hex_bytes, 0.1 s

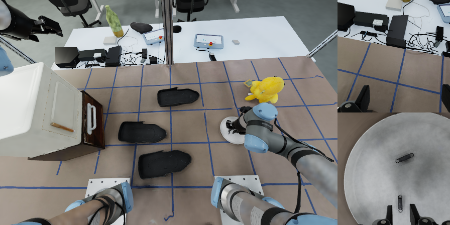R 366 752 202, 1 100 0, 85 0 -52, 24. L -472 270 453, -17 74 65, 97 0 25, 88. Camera 798, -5 91 41, 100 5 0

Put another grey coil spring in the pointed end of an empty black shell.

8018038108018007F6BAD800800800800800800000
